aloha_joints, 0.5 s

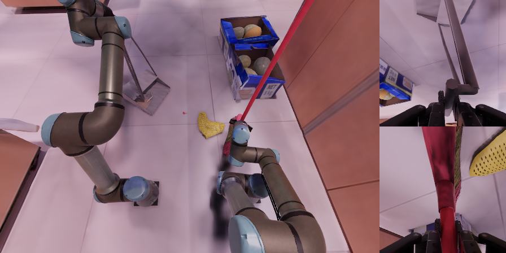R joints 82 -120 153 -166 -102 17, 371 -281 205, 63 -29 -72, 46 88 4, 21. L joints 91 -70 50 -114 -106 17, 764 375 586, 66 -26 -71, 37 93 0, 13. Camera -123 37 1065, 48 0 -87, -2 -100 -1
[1.586, -1.218, 0.878, -1.986, -1.856, 0.292, 0.15, 1.429, -2.094, 2.677, -2.903, -1.786, 0.292, 0.24]

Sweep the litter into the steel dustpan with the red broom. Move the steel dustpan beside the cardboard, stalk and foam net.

[1.557, -1.317, 1.015, -2.033, -1.829, 0.262, 0.00, 1.488, -1.994, 2.709, -3.022, -1.824, 0.338, 0.00]
